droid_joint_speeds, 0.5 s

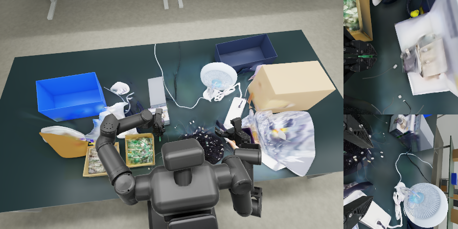R joints 26 -12 -30 -156 -3 72 43, 369 -315 216, 77 25 -59, 30 -95 -2, 108. L joints 98 151 69 -85 150 34 57, 407 98 28, 0 0 -100, -14 -99 0, 8. Camera -107 40 1351, 45 -3 -89, -11 -99 -2

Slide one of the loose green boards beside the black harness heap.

[0.00, 0.00, 0.00, 0.00, 0.00, 0.00, 0.00, 0.00, 0.15, -0.07, 0.12, -0.21, 0.25, -0.72, 0.25, 1.00]
